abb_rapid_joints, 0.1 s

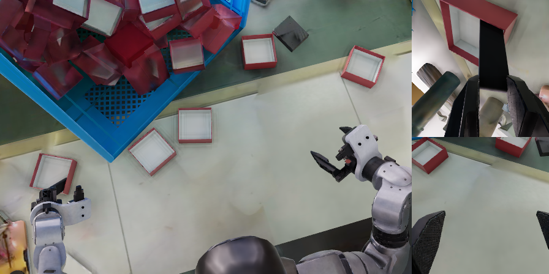R joints 1 -48 -51 -38 15 79 69, 235 -276 182, 74 32 -59, 39 -92 -1, 82. L joints -6 82 -8 -1 32 4 -44, 300 360 85, 59 24 -77, -80 28 -52, 21. Camera 105 34 964, 26 -7 -96, -26 -96 0
T_ROB_R: MoveAbsJ [0.5,-48.4,-51.3,-37.6,15.0,79.2,69.3], vmax, fine, tool0;
T_ROB_R: g_MoveTo 82.2;
T_ROB_L: MoveAbsJ [-6.2,81.7,-8.3,-1.2,31.5,3.6,-43.7], vmax, fine, tool0;
T_ROB_L: g_MoveTo 21.2;

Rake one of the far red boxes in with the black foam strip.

T_ROB_L: MoveAbsJ [14.0,83.7,8.4,-15.6,23.7,10.9,-43.4], vmax, fine, tool0;
T_ROB_L: g_MoveTo 0.0;
